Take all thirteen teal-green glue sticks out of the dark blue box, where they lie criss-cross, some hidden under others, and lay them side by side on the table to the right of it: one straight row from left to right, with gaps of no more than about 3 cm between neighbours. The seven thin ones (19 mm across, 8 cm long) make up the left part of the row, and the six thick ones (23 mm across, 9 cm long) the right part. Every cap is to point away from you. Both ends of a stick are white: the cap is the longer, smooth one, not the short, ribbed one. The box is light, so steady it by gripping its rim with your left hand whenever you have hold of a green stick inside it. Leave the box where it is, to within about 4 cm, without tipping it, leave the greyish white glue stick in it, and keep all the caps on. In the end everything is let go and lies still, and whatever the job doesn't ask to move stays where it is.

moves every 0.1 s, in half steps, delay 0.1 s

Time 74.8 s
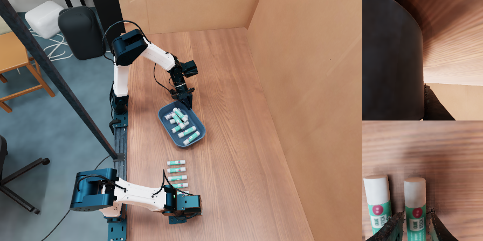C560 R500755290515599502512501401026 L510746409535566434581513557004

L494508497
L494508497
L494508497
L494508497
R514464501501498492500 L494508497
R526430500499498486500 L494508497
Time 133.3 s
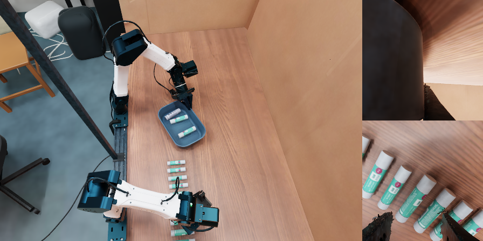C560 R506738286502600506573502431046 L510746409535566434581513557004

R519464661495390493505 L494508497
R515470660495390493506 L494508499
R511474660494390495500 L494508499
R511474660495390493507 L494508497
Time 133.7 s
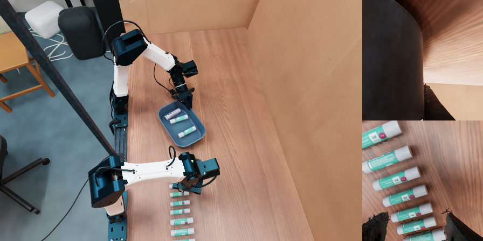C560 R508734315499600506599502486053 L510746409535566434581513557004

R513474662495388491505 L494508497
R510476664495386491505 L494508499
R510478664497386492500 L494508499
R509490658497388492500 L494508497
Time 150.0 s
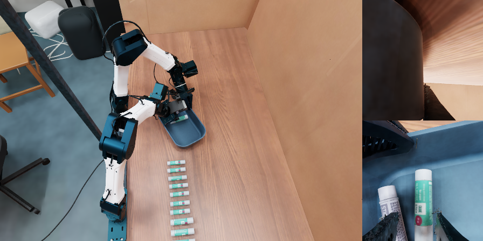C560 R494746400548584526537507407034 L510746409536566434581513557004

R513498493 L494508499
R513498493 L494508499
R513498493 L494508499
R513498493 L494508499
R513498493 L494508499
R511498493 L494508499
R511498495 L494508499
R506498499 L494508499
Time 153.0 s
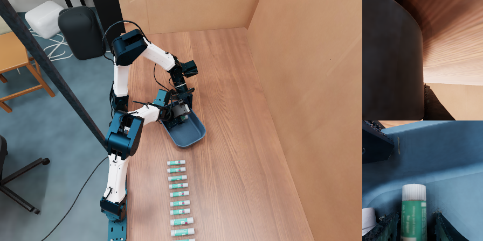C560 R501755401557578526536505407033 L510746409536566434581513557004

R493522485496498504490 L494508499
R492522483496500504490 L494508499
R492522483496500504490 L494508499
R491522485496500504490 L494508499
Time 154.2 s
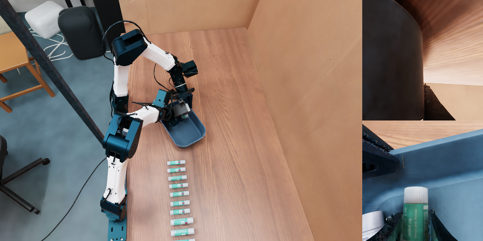C560 R501750400557575533536513408022 L510746409536566434581513557004

R507408402511470507500 L494508499
R511426368468454501500 L494508499
R512450352458442494500 L494508499
R516460353467436491500 L494508499
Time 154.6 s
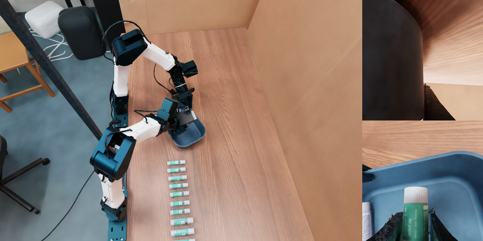C560 R507737382551577538543515411022 L510746409536566434581513557004

R512478350479432492500 L494508499
R508488352488428495500 L494508499
R502496358496424498500 L494508499
R497498363500420500500 L494508499
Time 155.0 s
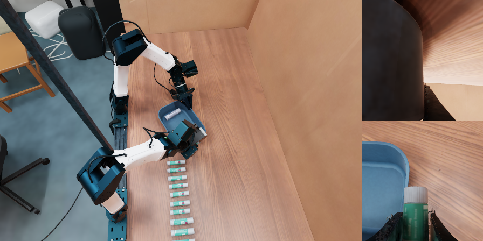C560 R515734352543582537562503422022 L510746409536566434581513557004

R504502374504418498500 L494508499
R513502383509416495500 L494508499
R521500387513416491500 L494508499
R531498388515416485500 L494508499
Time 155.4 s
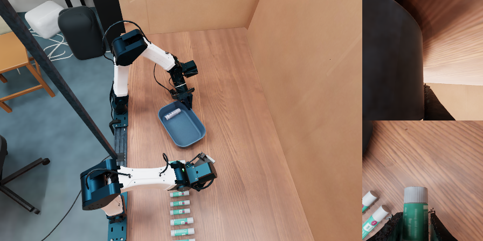C560 R519738323524587543580507441022 L510746409536566434581513557004

R537498385516416479500 L494508499
R542498379516418475500 L494508499
R546502380515422471500 L494508499
R546508380513426471500 L494508499
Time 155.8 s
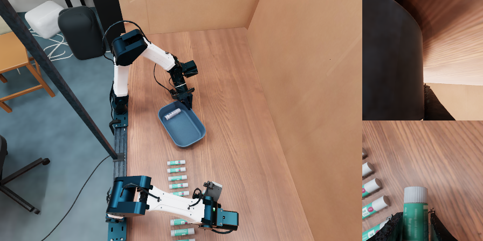C560 R525740297504586552594514469022 L510746409536566434581513557004

R538528417511442471500 L494508499
R531548451509456471500 L494508499
R503556490509472485500 L494508499
R489558511509482493500 L494508499
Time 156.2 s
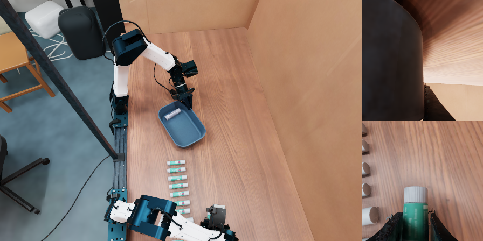C560 R530747281498584555600506494022 L510746409536566434581513557004

R496540516509490495500 L494508499
R500530516508496497500 L494508499
R500518516508498497500 L494508499
R496508518508500499500 L494508499
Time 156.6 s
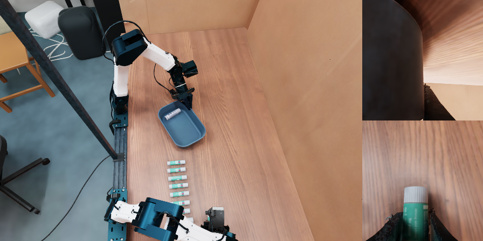C560 R532753281499584555600502500022 L510746409536566434581513557004

R492502519510500501500 L494508499
R492502519510500501500 L494508499
R492502519510500501500 L494508497
R492502519510500501500 L494508499
R492502519510500501500 L494508499
R492502519510500501500 L494508499
R492502519510500501500 L494508499
R492502519510500503500 L494508499
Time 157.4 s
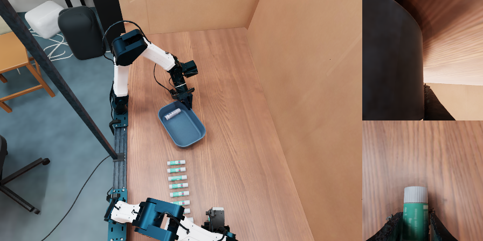C560 R532754280499584554600500500022 L510746409536566434581513557004

R492502517510500503500 L494508499
R493502513508502503500 L494508499
R493500511506502501500 L494508499
R493500511 L494508499
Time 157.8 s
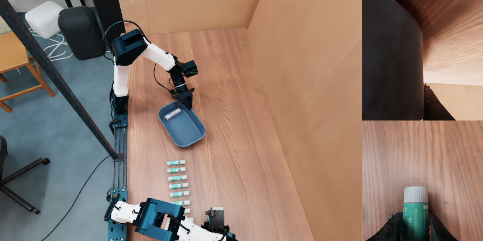C560 R532754281499583556600501500022 L510746409536566434581513557004

R495498512 L494508499
R497496510 L494508499
R499496510 L494508499
R499496510 L494508499
R499496510 L494508499
R497496508 L494508499
R497496508 L494508499
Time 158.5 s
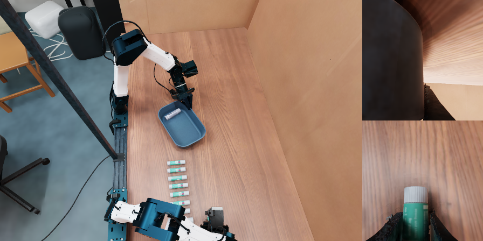C560 R531755281499583556600501500022 L510746409536566434581513557004

R497494508 L494508499
R499494506 L494508499
R499494506 L494508499
R499494506 L494508499
R499494506 L494508499
R499494506 L494508499
R500496504 L494508499
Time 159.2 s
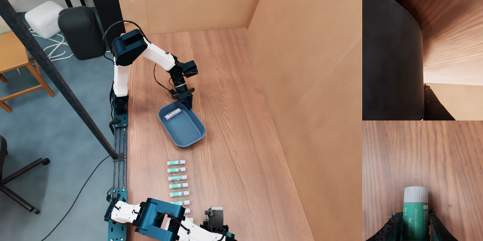C560 R531755282499582557600501500022 L510746409536566434581513557004

R500496502 L494508499
R500494502 L494508499
R502496500 L494508499
R502494500 L494508499
R502494500 L494508499
R502494500 L494508499
R502494500 L494508499
R502498498 L494508499
R502502498 L494508499
R502500500500500500518 L494508499
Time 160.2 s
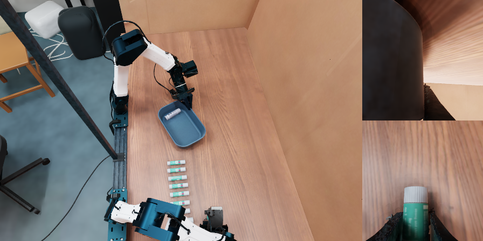C560 R531755282499582558600501500022 L510746409536566434581513557004

R500500500500500500518 L494508499
R500500500500500500511 L494508499
L494508499
L494508499
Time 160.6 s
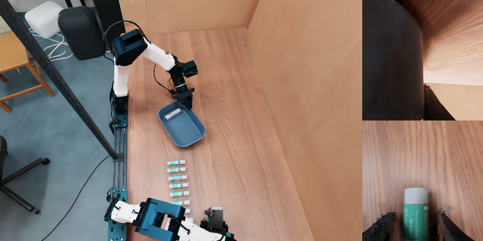C560 R531755282499581558600501500039 L510746409536566434581513557004

L494508499
R508468499498500498500 L494508499
R518436500496502496500 L494508499
R520410496495508493500 L494508499
R525394490493514487500 L494508499
R513416495487544491500 L494508499
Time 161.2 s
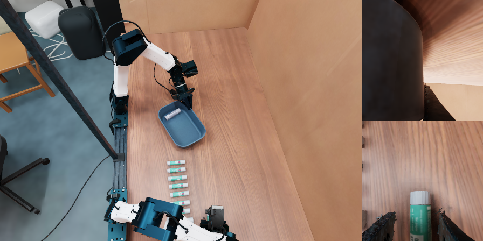C560 R530749283498581558600504498039 L510746409536566434581513557004

R504446498484574496500 L494508499
R490468501487600511500 L494508499
R484480500492612521500 L494508499
R490486495492620523500 L494508499
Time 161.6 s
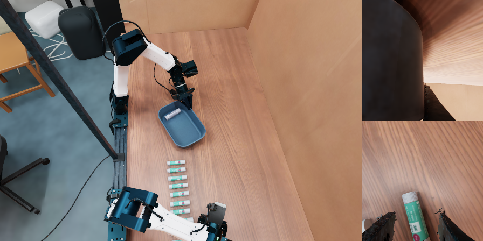C560 R532741282523585548594494465039 L510746409536566434581513557004

R491490491494624525500 L494508499
R493490485494626525500 L494508499
R494494479494628525500 L494508499
R504486474494630522500 L494508499
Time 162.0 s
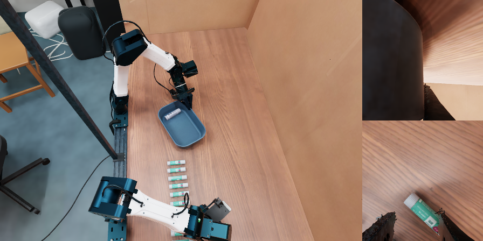C560 R530740284535589528561500421039 L510746409536566434581513557004

R513478469494630518500 L494508499
R513484467494632518500 L494508499
R513488467494632518500 L494508499
R519486468495630514500 L494508499
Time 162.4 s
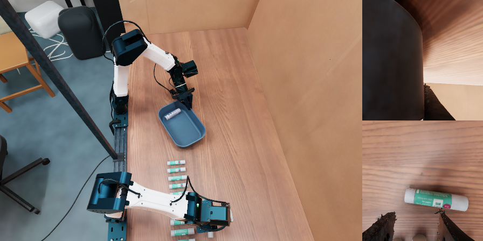C560 R528740284530595506507504400039 L510746409536566434581513557004

R517492471497630514500 L494508499
R517490471497628510500 L494508499
R520486476497628506500 L494508499
R520486476500628504500 L494508499
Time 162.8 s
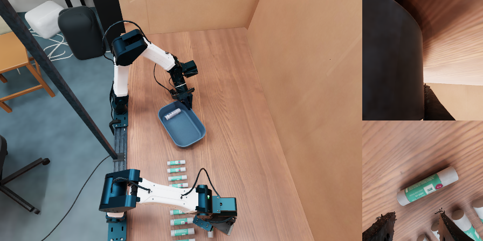C560 R527740283514599492448501414039 L510746409536566434581513557004

R520488478502628502500 L494508499
R520494480504624500500 L494508499
R518500482506622499500 L494508499
R513520485504600498500 L494508499
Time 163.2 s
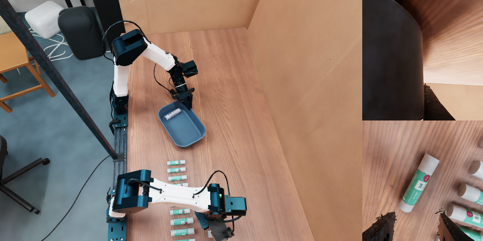C560 R528739283502600490409498459039 L510746409536566434581513557004

R511536485504580498500 L494508499
R509540487500552498500 L494508499
R507542487498530500500 L494508499
R497532488496516502500 L494508499
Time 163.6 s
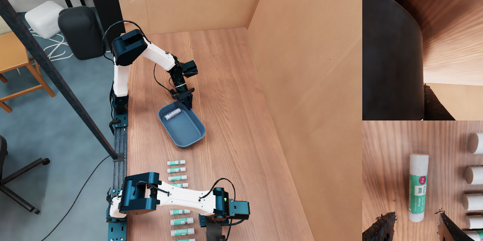C560 R529744283499600494400499494039 L510746409536566434581513557004

R495524485496510504500 L494508499
R495514485496506504500 L494508499
R499510486494504503500 L494508499
R499510486494504503500 L494508499
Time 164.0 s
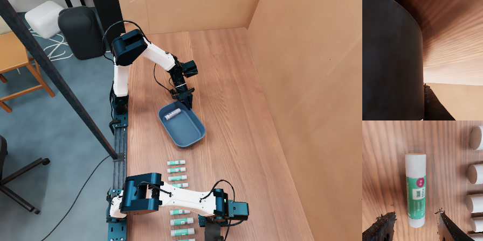C560 R529746283499600495400499498039 L510746409536566434581513557004

R499510486494504503500 L494508499
R499508486494502501500 L494508499
R499508486494502501500 L494508499
R499508486494502503500 L494508499
R499508486494502503500 L494508499
R499508486494502501500 L494508499
R499508486494502501500 L494508499
R499508486494502503500 L494508499
R500526480487504505500 L494508499
R502546474483504506500 L494508499
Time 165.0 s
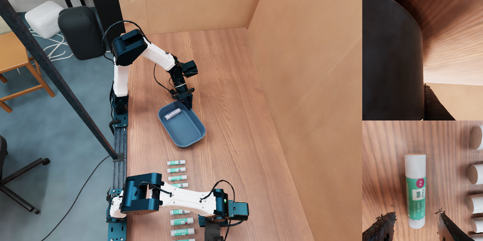C560 R529747283499600495400499499039 L510746409536566434581513557004

R501558472483504506500 L494508499
R493560471485502509500 L494508499
R492546475487502507500 L494508499
R494534477487500505500 L494508499
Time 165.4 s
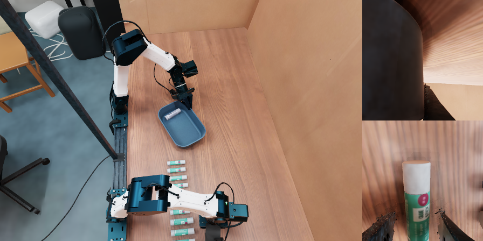C560 R530754282497600492400497500039 L510746409536566434581513557004

R494522477488500503495 L494508499
R494516477490500503495 L494508499
R494512477490500503490 L494508499
R494510479489500505490 L494508499
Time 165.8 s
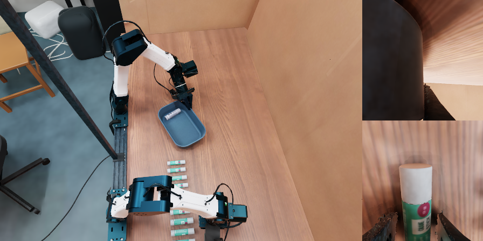C560 R530756281498600492400498500034 L510746409536566434581513557004

R492510479489502505490 L494508499
R492510479489502505490 L494508499
R492510479489500505490 L494508499
R492510479489500505490 L494508499
